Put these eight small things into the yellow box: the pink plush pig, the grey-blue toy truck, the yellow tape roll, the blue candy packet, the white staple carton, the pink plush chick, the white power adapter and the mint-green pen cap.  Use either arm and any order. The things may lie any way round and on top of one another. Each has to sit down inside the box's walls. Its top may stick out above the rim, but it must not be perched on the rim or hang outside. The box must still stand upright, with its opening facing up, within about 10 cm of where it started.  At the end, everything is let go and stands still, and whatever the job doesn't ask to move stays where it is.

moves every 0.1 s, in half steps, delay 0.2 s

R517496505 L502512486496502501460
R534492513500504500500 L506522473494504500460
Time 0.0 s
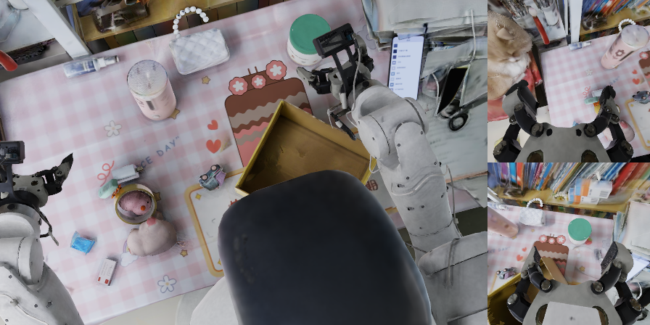C581 R537781347462556574589501545121e592777235 L398777296495559580600502505120e439770183

R577482528501512498500 L512546443482510503460
R602476536500514500500 L514566421472514504472
R630466547503520499500 L516584400459522504484
R640466550501524498500 L519590391450526505494
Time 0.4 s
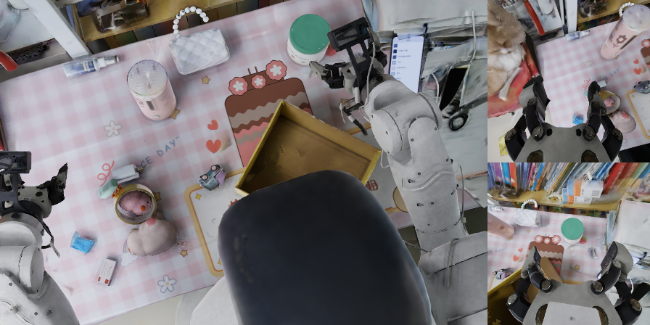C581 R546779350464556575591502542121e594776237 L400784289499566575600502500073e439768178

R627470544501520498500 L517594386448526507500e436446438
R608472538502516501500 L520594389448528505500e431438441
R575482528500510500500 L516584400457522503500
R551486518500506500500 L515570417468516503500
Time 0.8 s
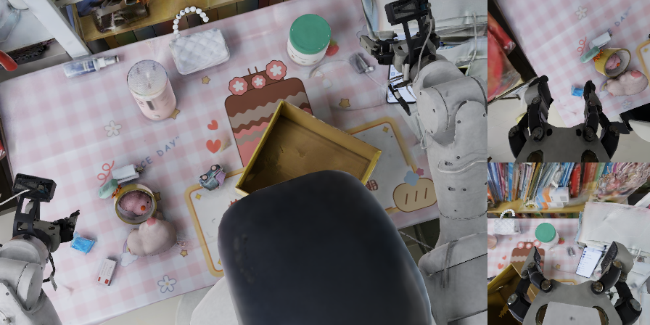C581 R570773358475556579596501530121e598775241 L403801269507587549598503481062e432761167

R522492509 L512548441481510500500e470460468
R510496503e516494501 L509534459489506501500e465456470
Re515494498 L503518476493504502500
L504510489
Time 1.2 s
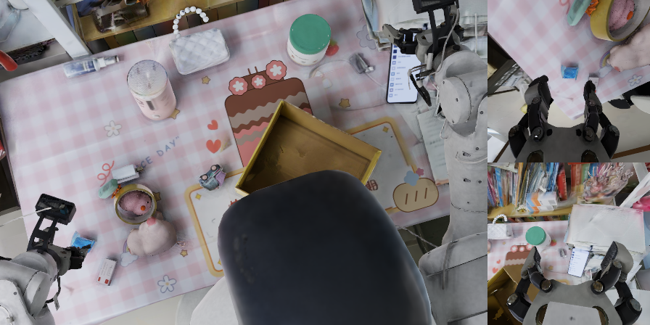C581 R579771361478556580597502526121e601774243 L406813255510594532596500471062e425754160

hold
hold
hold
hold
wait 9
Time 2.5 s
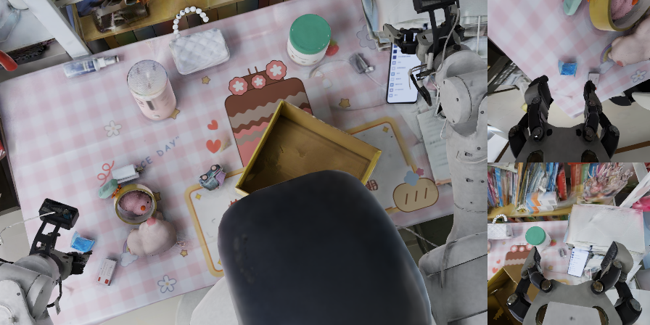C581 R579771361478556580597502526121e602773243 L406814253510595529595500470062e423751159

hold
hold
hold
hold
hold
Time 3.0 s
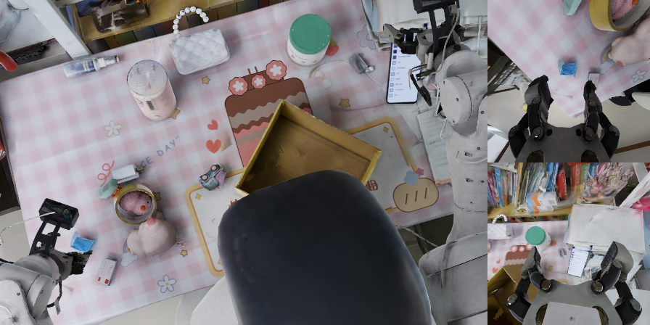C581 R579771361478556580597502526121e602773243 L406814253510595529595500470062e423751159

hold
hold
hold
hold
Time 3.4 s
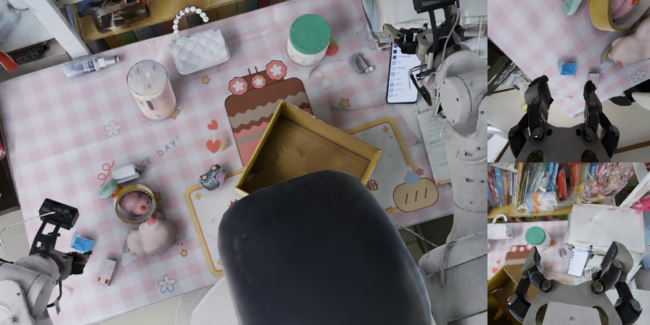C581 R579771361478556580597502526121e602773243 L406814253510595529595500470062e423751159

hold
hold
hold
hold
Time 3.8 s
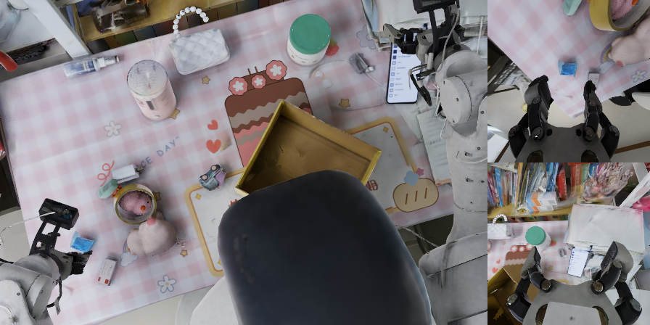C581 R579771361478556580597502526121e602773243 L406814253510595529595500470062e423751159

hold
hold
hold
hold
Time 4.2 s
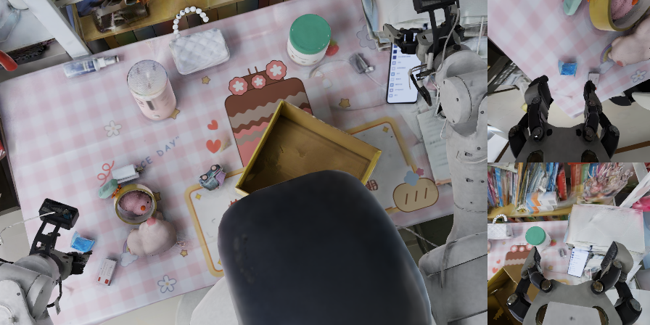C581 R579771361478556580597502526121e602773243 L406814253510595529595500470062e423751159

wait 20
L503512503
L505524506
L508546513
L509562519e498514520
L511562518e497514522
L506552514
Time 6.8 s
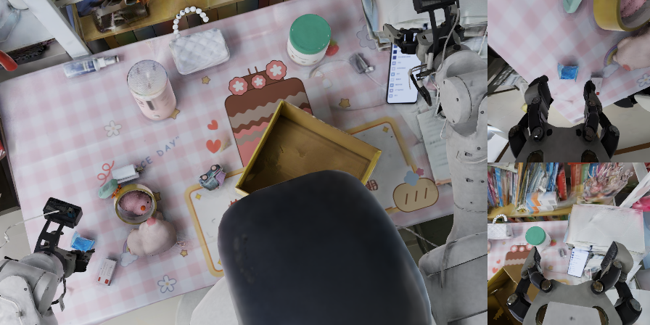C581 R579771361478556580597502526121e602773243 L407821255509595529595500470062e424753160

L504534514
L505524510
L504510508
L503504503
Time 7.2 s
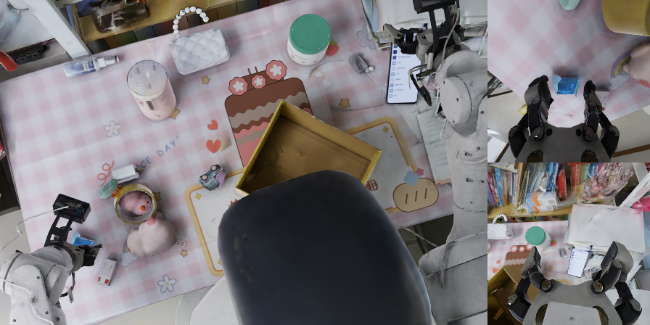C581 R579771361478556580597502526121e602773243 L408830257509595529595500470062e424755164

hold
hold
hold
L501500503501500498460
L501500503501500498460
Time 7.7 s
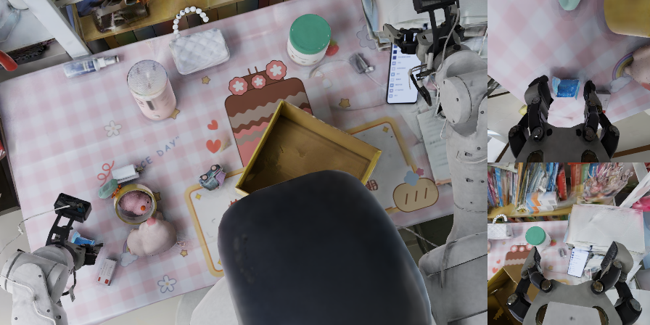C581 R579771361478556580597502526121e602773243 L408831257509595529595500470062e424756165

L499498502500500500460
L500498500500500500467
L500500500500500500470
L500500500500500500470
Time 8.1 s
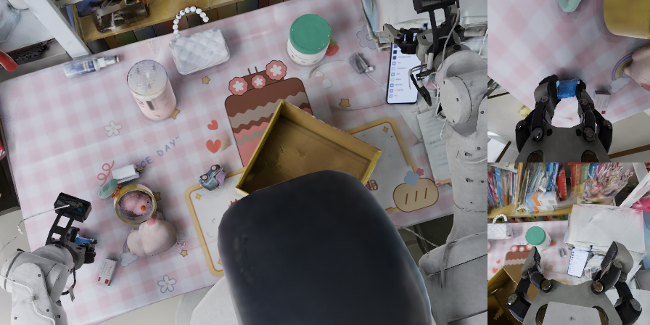C581 R579771361478556580597502526121e602773243 L408831258510595529595499470030e424756165

L500500500500500500470
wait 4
L500480500
L500462500
L508428507502504501490
L520406508502508501490
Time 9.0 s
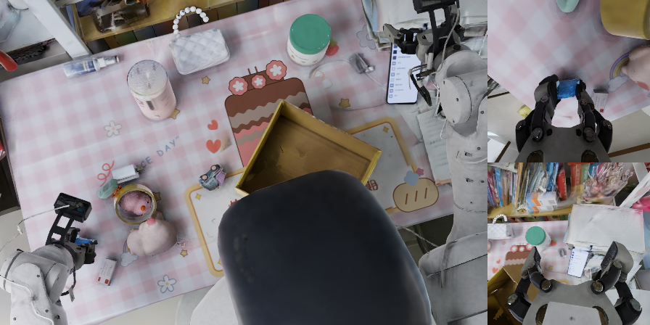C581 R579771361478556580597502526121e602773243 L409829257511595529595498470030e423755164

L558404522506512500490
L591416530507516498490e467478504
L624440539506520495490e464484522
L632458539505524497490
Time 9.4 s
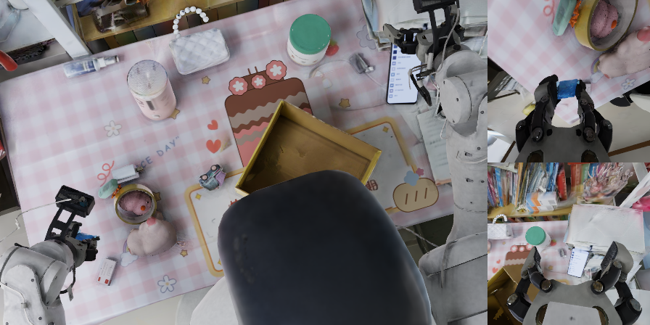C581 R579771361478556580597502526121e602773243 L416813260513595530594498465030e421753164

L644466543506526495490
L645466545508528494490e487522567
L647464546509528492490e486520579
L642466542508530494490
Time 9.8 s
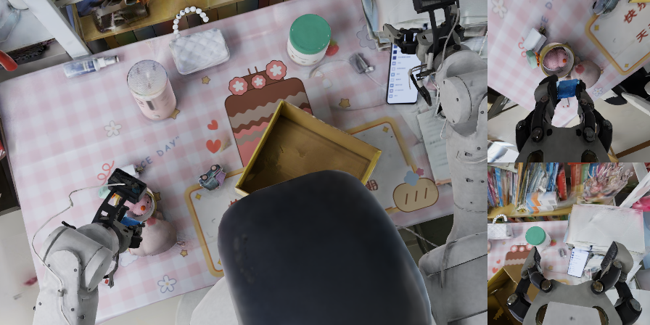C581 R579771361478556580597502526121e602773243 L443805268521593530587496451030e418755172

L645466545509530492490
L645466545509530492490e522532603
L643468545507530492490e522520612
L639470543506530494490
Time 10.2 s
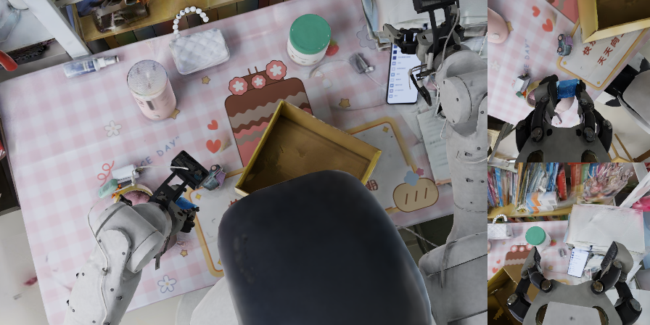C581 R579771361478556580597502526121e602773243 L471799276531590529575496435030e420761188

L642472542506530494490
L642474542508530494490e549504612
L642484542508528494490e547492611
L639496543508526496490
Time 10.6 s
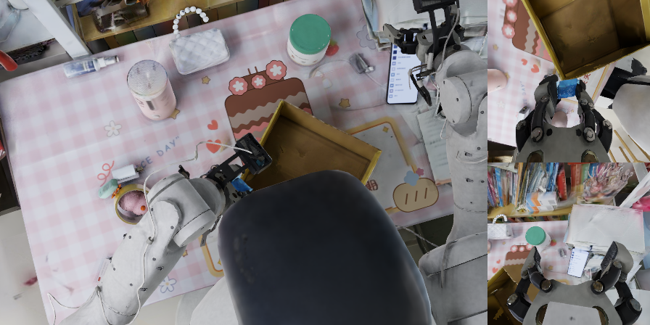C581 R579771361478556580597502526121e602773243 L499793285541587526560495420030e429766209

L638518541506524495490
L637534538504524495490e570484578
L616570532503522497490e559484560
L595596530504520499490
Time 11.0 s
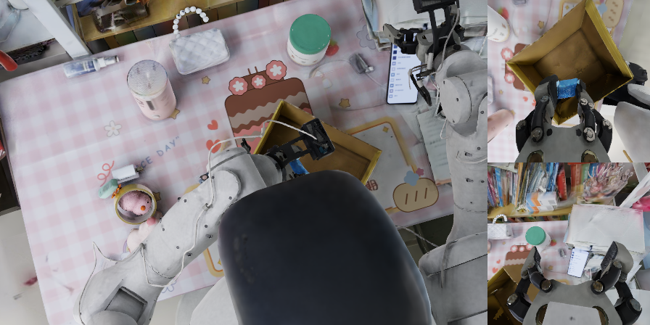C581 R579771361478556580597502526121e602773243 L528794293550584522545497411030e441765227

L560614515500516500490
L538612506501512498490
L512598502500506500490
L504584495
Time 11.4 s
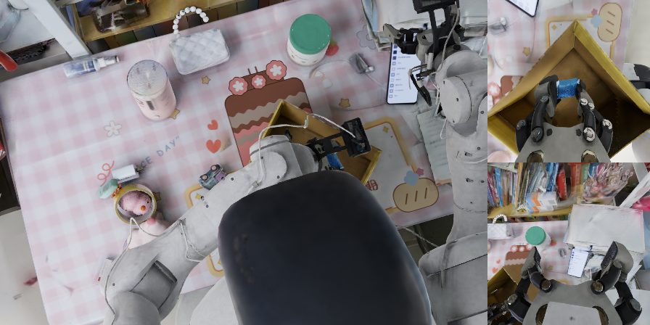C581 R579771361478556580597502526121e602773243 L545812299555582518532499405030e452763235

L501560498
L499544496
L501520498
L501508496
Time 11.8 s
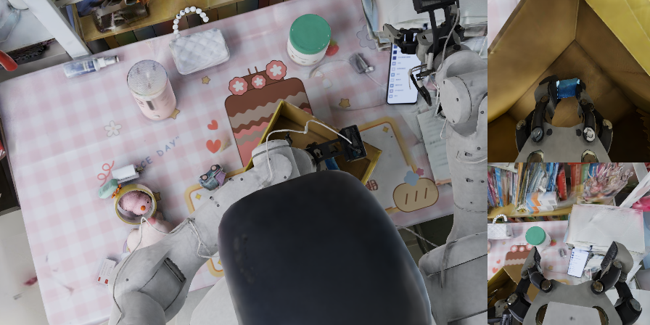C581 R579771361478556580597502526121e602773243 L546826299555582517531499405030e455763234

hold
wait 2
L503500499500502500524
L502498501500502500524
L500478500500500500521
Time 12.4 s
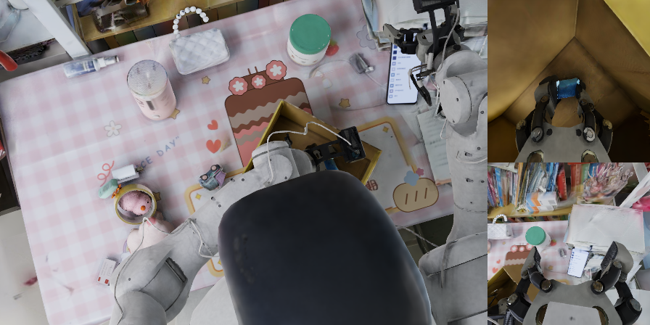C581 R579771361478556580597502526121e602773243 L546828299555582517531499405030e455763234

L497458501500500500505
L493416502500492500500
L485386500499484504500
L466366487496472505500
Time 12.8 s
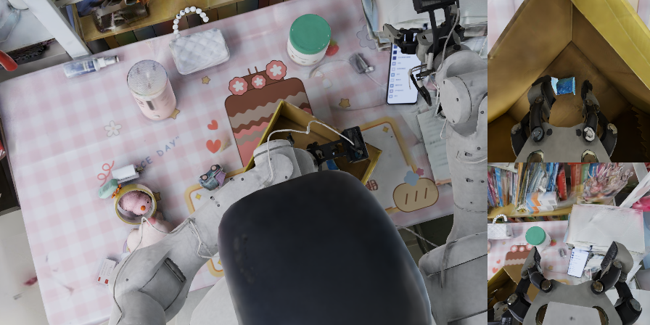C581 R579771361478556580597502526121e602773243 L546823298554583516531498405052e454763234

L447366475496464507500
L414394459496462507500
L395416446496462505500
L374456440494464506500
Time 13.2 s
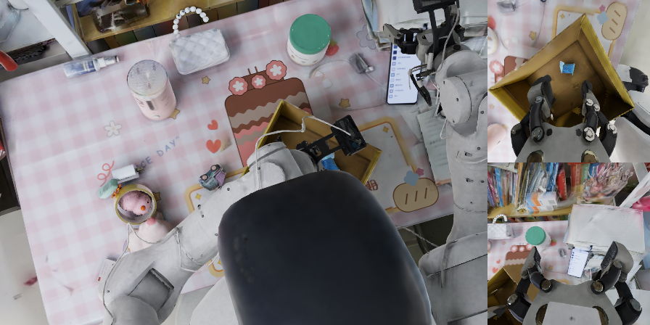C581 R579771361478556580597502526121e602773243 L537799294544586523550498414052e448763232

L372476435496470507500e367464469
L361502434498478508500e359456450
L363512436500484506500
L364526432498486506500
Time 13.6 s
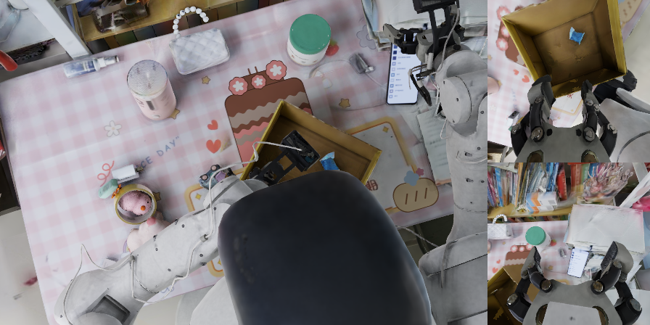C581 R579771361478556580597502526121e602773243 L513791282534589529570497428052e430761222

L366530431497490503500
L365536429497492503500e394404375
L362538432497492503500e406380379
L363538430494488505500
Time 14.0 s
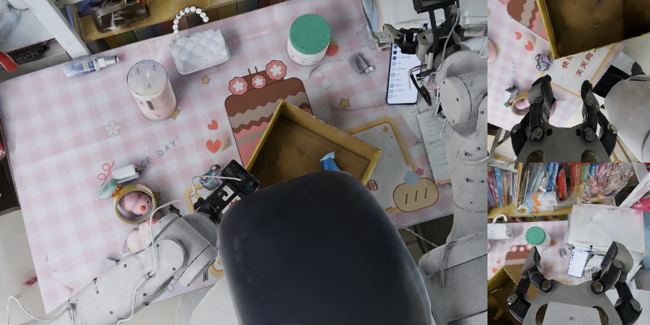C581 R579771361478556580597502526121e602773243 L486796269530590531575498434052e407750201

L363538430494484506500
L363540428492480506500
L361540427491476508500
L359542429489470509500
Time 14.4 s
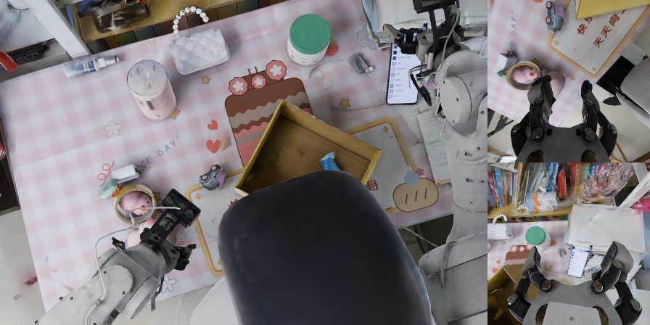C581 R579771361478556580597502526121e602773243 L460803257526591532581497442052e393724181

L361542427489468509500
L376538434491472510500
L391532441491476508500
L423522459492482504500
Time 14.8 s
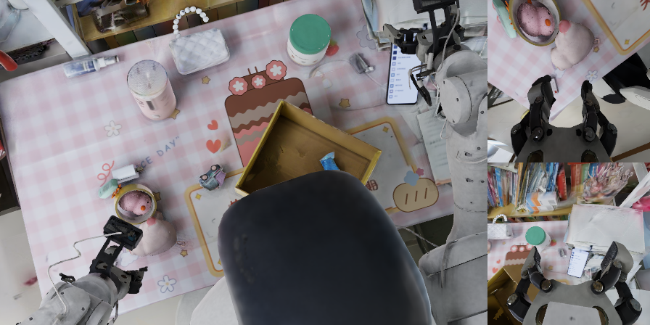C581 R579771361478556580597502526121e602773243 L434810244516593532591498459052e391700175

L444516470494490505500
L473508485
L488504492
hold
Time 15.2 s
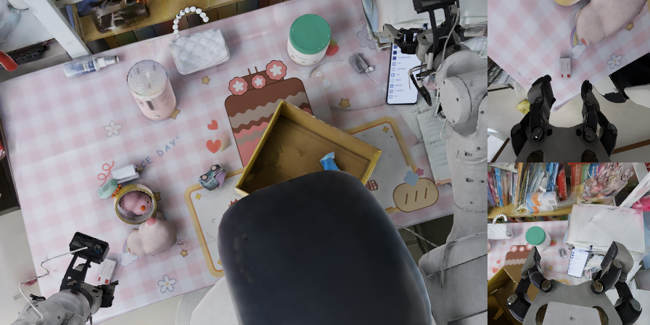C581 R579771361478556580597502526121e602773243 L421814237510595530595499469052e392693175

hold
L497512501
L498524506
L502546513
L504562520
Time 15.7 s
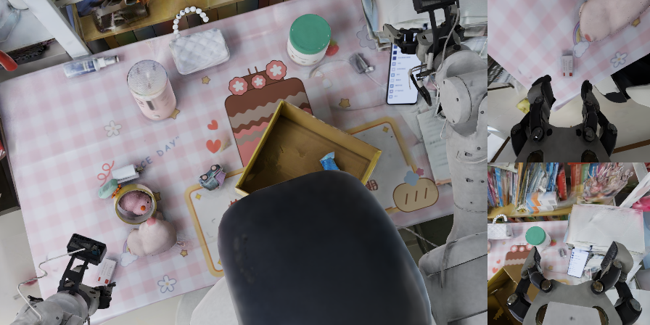C581 R579771361478556580597502526121e602773243 L420816236510595529595500469052e391695175

L506560521
L507552519
L504534514
L501522511
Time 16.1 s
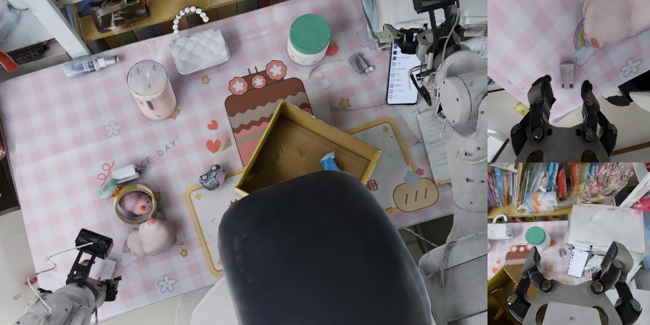C581 R579771361478556580597502526121e602773243 L421827240510595529595499469052e391707175

L500510506
L499504504
hold
hold
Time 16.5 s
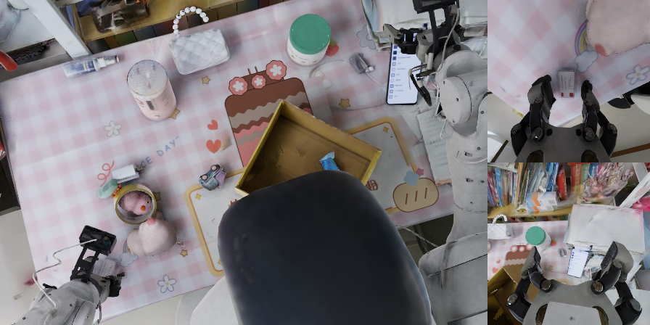C581 R579771361478556580597502526121e602773243 L421831241510595529595499469052e392713175

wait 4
L500500500500500500460
L500500500500500500460
L500500500500500500460
L500500500500498500476
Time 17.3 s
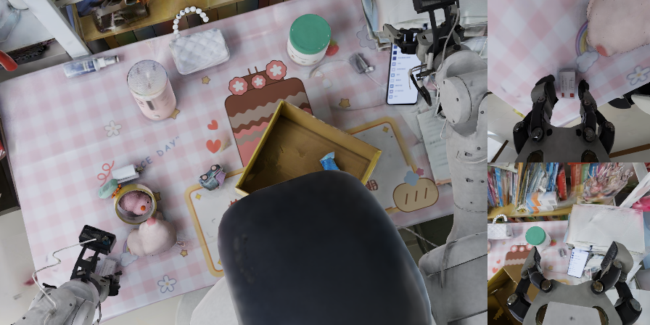C581 R579771361478556580597502526121e602773243 L421831241510595529595499469033e392713175

L500500500500498500476
L502500501500500500476
hold
hold
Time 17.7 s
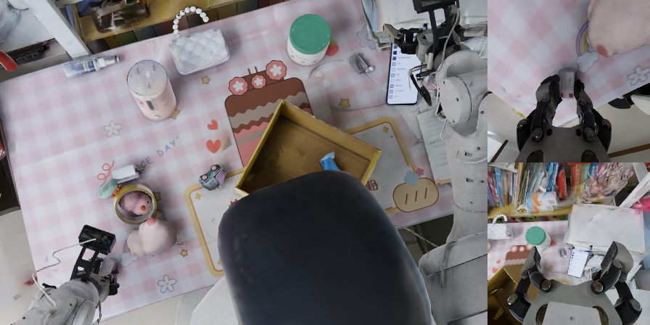C581 R579771361478556580597502526121e602773243 L421831241510595529595499470024e392712175

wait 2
L501480498
L501460498
L499422502500504500490
L502396507502506501490
L533404527503520503490
L568424544503532503490
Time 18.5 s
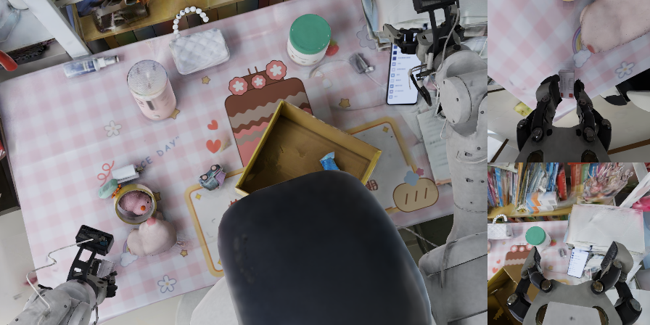C581 R579771361478556580597502526121e602773243 L422821241511595528595498469024e391706175

L607442567504540499490
L626452581507544498490
L638456589508540496490
L636456588508534496490
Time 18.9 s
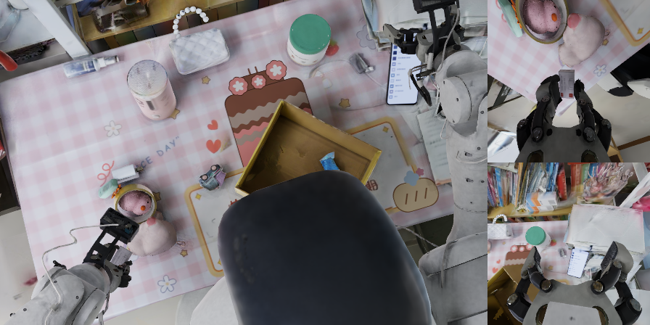C581 R579771361478556580597502526121e602773243 L436808249515596525585500448024e391707177

L638454589508528496490
L636456586508524496490e564642610
L635458584504526499490e574612638
L634460581501528503490
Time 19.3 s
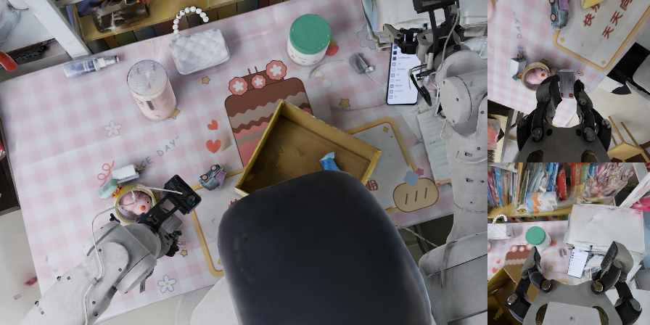C581 R579771361478556580597502526121e602773243 L462800265521595524571502430024e398736192

L633458583500540508490
L631458583496552511490
L620464586498564520490e577402710
L616470586497570524490e607394682
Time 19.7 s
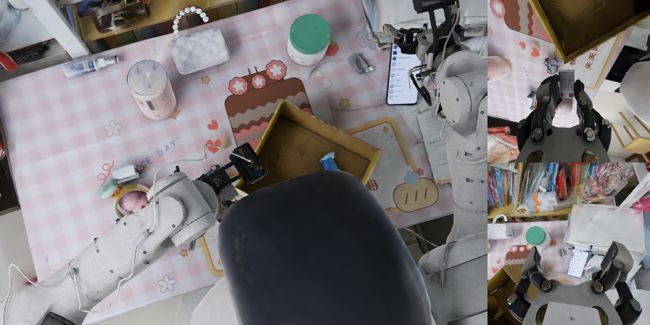C581 R579771361478556580597502526121e602773243 L490793280525596516552501414024e414748223

L605498581497568522490
L594526573498564520490
L562576544495554517490e605470552
L536610526496544513490e582488527
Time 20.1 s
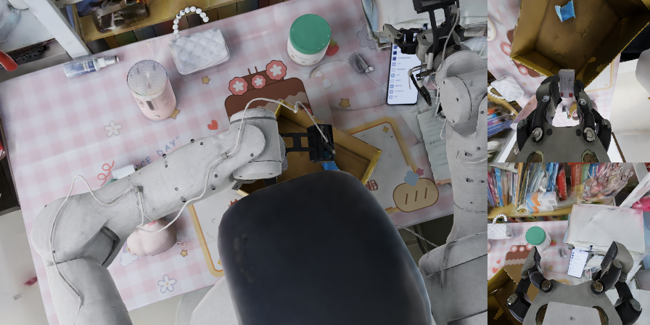C581 R579771361478556580597502526121e602773243 L514790295516599503504503400024e433733255

L500628513498522512490
L496628501498504506490
L496610492
L499592491
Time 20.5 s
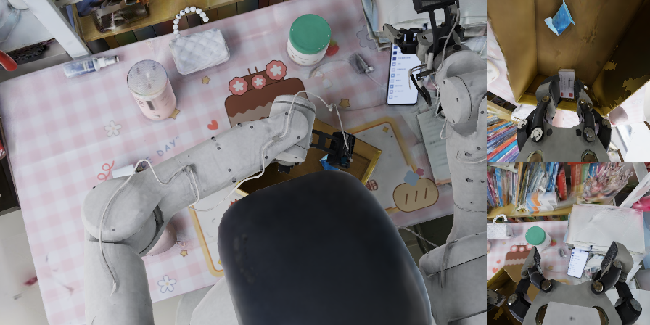C581 R579771361478556580597502526121e602773243 L521810301508600499478501402024e449732261

L499564496e520514496
L498548493e515504498
L496522499
L497508501
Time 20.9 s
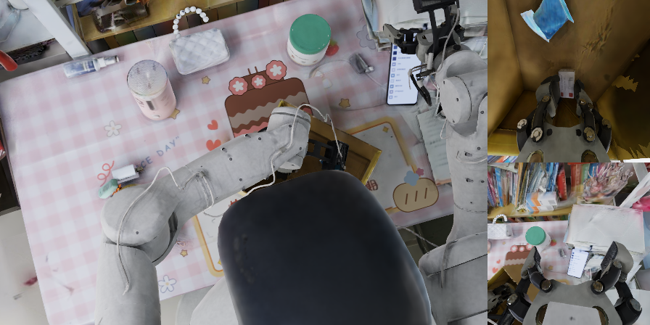C581 R579771361478556580597502526121e602773243 L521826300508600498479500402024e454738258

hold
hold
hold
hold
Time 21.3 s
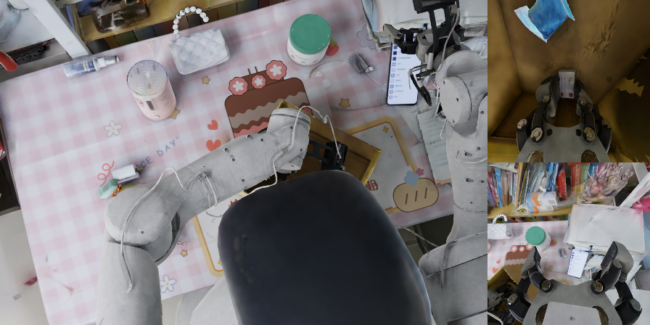C581 R579771361478556580597502526121e602773243 L521828300508600498479500402024e455738258

L498500499498500499540
L498498499498500499540
L500480500500500500540
L500462500501500498540
L501424503501500498540
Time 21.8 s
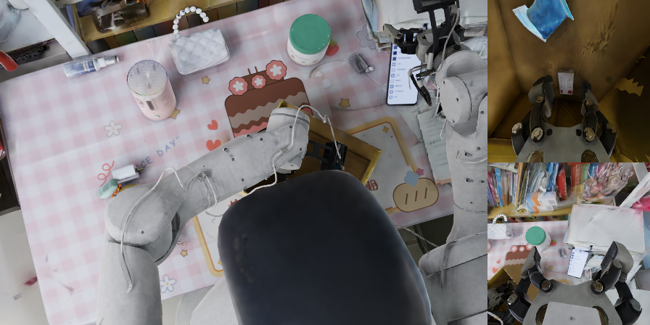C581 R579771361478556580597502526121e602773243 L521828299508600497479499402056e455738259

L499394504502500501540
L498370506503492499529
L493364502503484499515e459418525
L466392489504468499505e435424513
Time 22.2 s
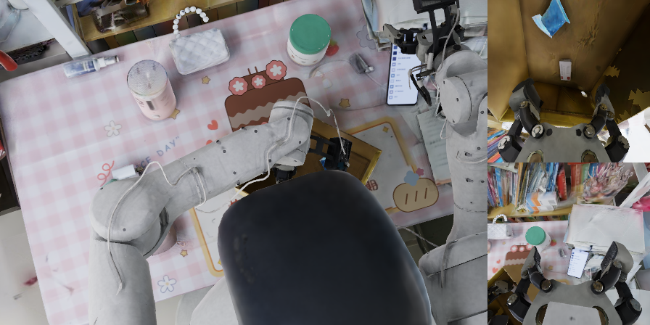C581 R579771361478556580597502526121e602773243 L521812299508600497480498402110e449732261

L440420477506458502500
L416464455502444501500
L408488444503434499500
L406510439501430498500e400486452
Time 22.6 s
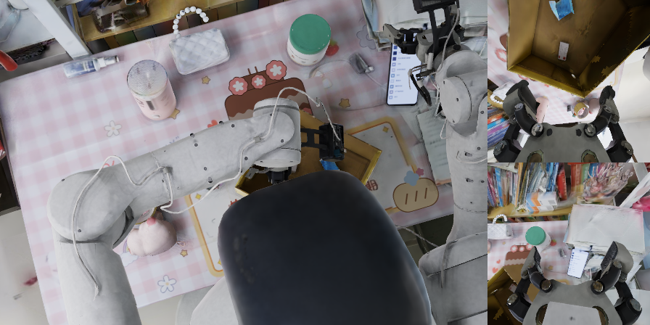C581 R579771361478556580597502526121e602773243 L513793295508600501507500400119e437721262

L413518442501430498500e410480451
L412520447500432500500
L416520447501432498500
L419522443501430498500
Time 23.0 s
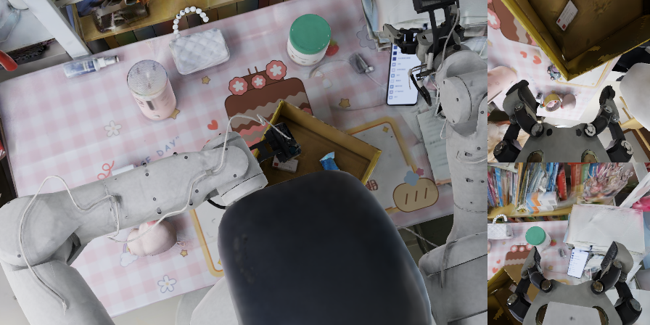C581 R579771361478556580597502526121e602773243 L495795285508599506556501417119e418719252

L420522441499428497500e437504428
L418522441499428497500e439504420
L412522441500430500500
L409524436498430499500
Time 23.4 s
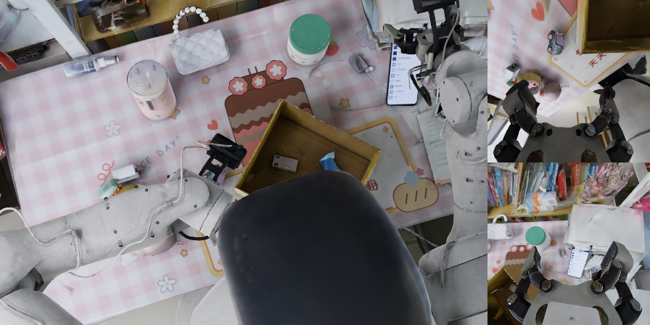C581 R579771361478556580597502526121e602773243 L478799275505599511590501456119e404722237

L404524432499428497500
L409524436499440497500
L407528427497440497500e512586301
L414526433496452499500e509540344
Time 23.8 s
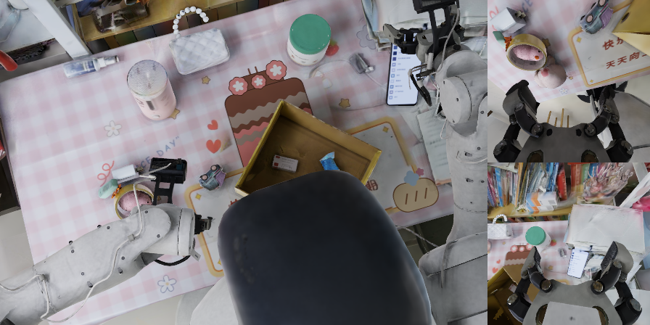C581 R579771361478556580597502526121e602773243 L461803266500599514600501498119e396729215

L433520446496466499500e505506390
L467510471498486499500
L494502492
L501498498
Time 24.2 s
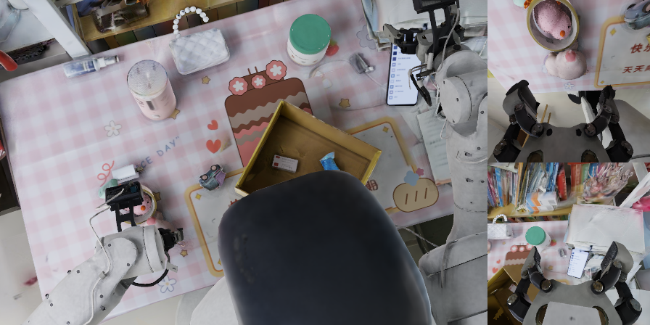C581 R579771361478556580597502526121e602773243 L447807256497599512597499525119e397738191

hold
hold
L500512500
L499526502
L499556504
